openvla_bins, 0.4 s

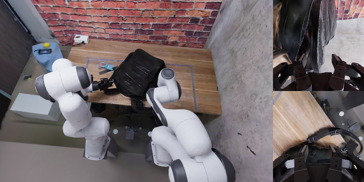R 187 -1 1076, 9 27 96, -68 72 -14, 46. L -204 -63 1208, 90 -18 40, 25 -55 -80, 56. Camera 1206, 2 -47 -88

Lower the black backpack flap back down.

128 128 128 128 128 128 138 124 126 121 129 129 128 167
